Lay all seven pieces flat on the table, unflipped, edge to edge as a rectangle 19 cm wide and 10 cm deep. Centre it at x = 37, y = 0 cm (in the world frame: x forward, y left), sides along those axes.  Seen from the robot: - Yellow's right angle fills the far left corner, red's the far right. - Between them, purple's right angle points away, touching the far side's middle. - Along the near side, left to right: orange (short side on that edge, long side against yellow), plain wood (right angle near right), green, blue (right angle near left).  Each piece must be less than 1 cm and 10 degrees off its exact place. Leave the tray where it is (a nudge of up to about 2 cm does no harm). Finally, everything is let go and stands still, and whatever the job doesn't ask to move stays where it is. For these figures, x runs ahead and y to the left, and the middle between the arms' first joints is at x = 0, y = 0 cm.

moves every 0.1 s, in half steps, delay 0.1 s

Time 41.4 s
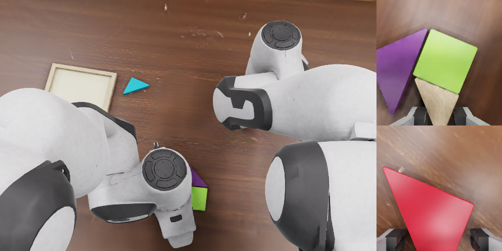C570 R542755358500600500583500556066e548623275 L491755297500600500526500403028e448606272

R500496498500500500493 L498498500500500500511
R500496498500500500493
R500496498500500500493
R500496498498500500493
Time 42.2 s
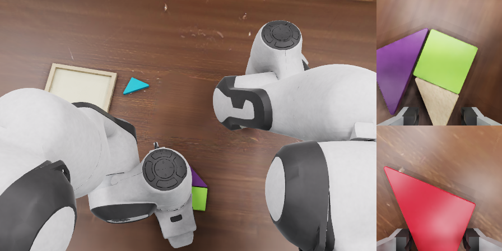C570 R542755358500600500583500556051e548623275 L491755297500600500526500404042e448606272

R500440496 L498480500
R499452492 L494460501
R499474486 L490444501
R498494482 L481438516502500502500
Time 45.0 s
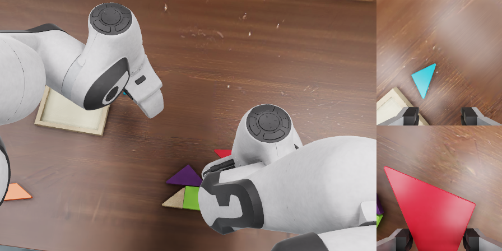C570 R532743310501600499594500533051e542599250 L469740358500600500562500422042e429611281

R494514456502516502500 L486532547500490500500
R495512466502512502500 L489528539500492500500
R498516480502508502500 L494522527500494502500
R499518492502506502500 L498514518
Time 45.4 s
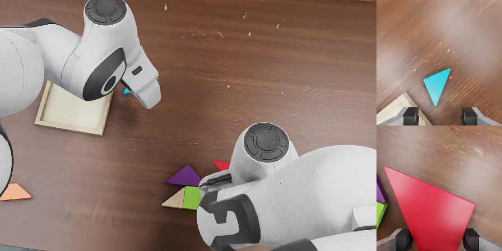C570 R531745304500600499596500528051e541598249 L467743363501600500566499425042e428615284

R502522500 L499508514
R500526502 L499506512
R500532502 L499504510
R498538502 L497506510
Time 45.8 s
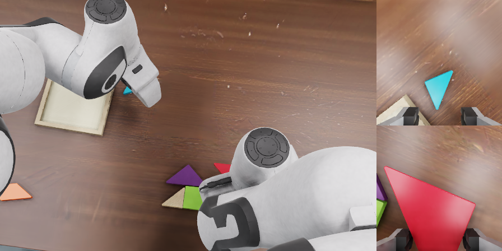C570 R531746303500600500596500527051e540598249 L467744364501600499566499425042e428616285

R498542502 L497506510
R500536504 L497506510
R501530506 L497506510
R501524508 L497506510
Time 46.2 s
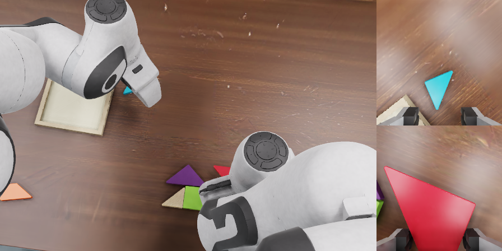C570 R531749302500600500596500527051e540600252 L467744364501600499566499425042e429616285

R499520510 L499506508
R499518510 L501506506
R499518510 L500504504
R499516510
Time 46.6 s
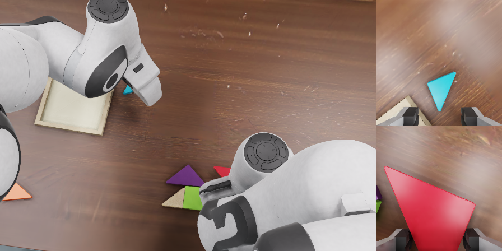C570 R531749302500600500596500526051e540600252 L467744365500600500567500425042e430617285

R499514508
R499514508
R499514508
R501514508
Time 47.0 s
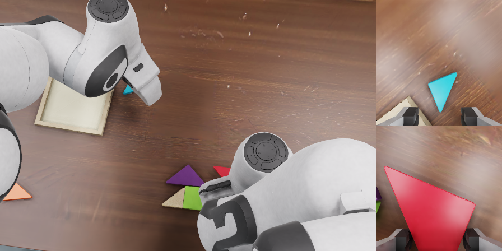C570 R531750302500600500596500526051e540601253 L467744365500600500567500426042e430617285

R501514508
R501514508
R499514508
R499514508
R499512506
R499510506
R499508506
R499508506
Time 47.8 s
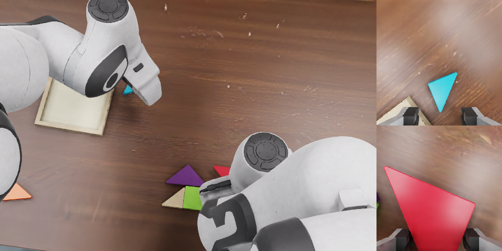C570 R531750303500600500596500526051e540601254 L467744365500600500567500426042e430617285

R501508506
R500508504
R500508504
R498508504
R498508504
R498508504
R500508504
R501518506 L500514500
R501526506 L500528500
R501524506 L500528502
R500524504 L500534504
R498520504 L501534506
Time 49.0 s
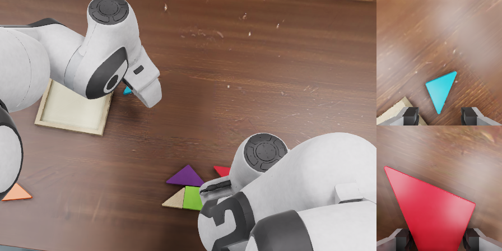C570 R531752303500600500596500526051e539603256 L467747364500600498567499426042e430618286

R498516504 L501532508
R498512504 L501526508
R500508504 L499522508
R500506504 L499520508506502499500
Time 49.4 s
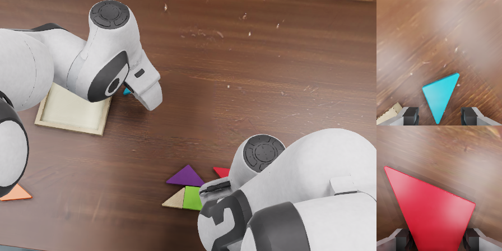C570 R531754303500600500596500526051e539604257 L467751364500600497567498426042e430621288

R500504504 L499518508506502501500
R500504504 L499518506506502501500
R500504504 L499516506
R500504504 L501512506
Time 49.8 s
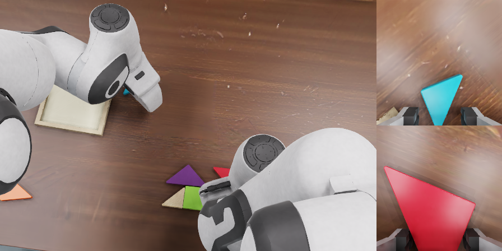C570 R531754303500600500596500526051e539604258 L467754364500600498567498426042e430622290

R500504502 L499506508
R498502502 L499504508
L499502508
L499502506
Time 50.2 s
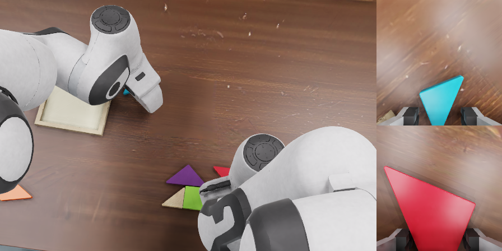C570 R531755303500600500597500526051e539605258 L467755364501600498567498426042e430623290

L499502506
L499502506
L499502506
L499502506
L498502504
